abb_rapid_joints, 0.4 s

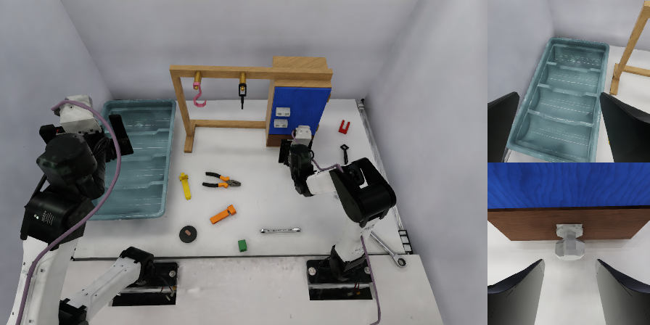R joints 22 104 38 44 22 10, 433 -195 68, 94 -3 -34, -4 -100 -2, 57. L joints -21 47 81 -45 -36 -1, 232 330 436, 95 28 -15, 27 -96 -8, 93. Camera -167 10 942, 53 -2 -85, -2 -100 1
T_ROB_R: MoveAbsJ [21.8,103.8,38.2,43.7,21.9,10.1], vmax, fine, tool0;
T_ROB_R: g_MoveTo 57.4;
T_ROB_L: MoveAbsJ [-20.7,47.2,81.5,-44.5,-36.3,-1.0], vmax, fine, tool0;
T_ROB_L: g_MoveTo 92.6;

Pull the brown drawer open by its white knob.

T_ROB_R: MoveAbsJ [21.2,105.5,39.7,44.3,21.1,8.8], vmax, fine, tool0;
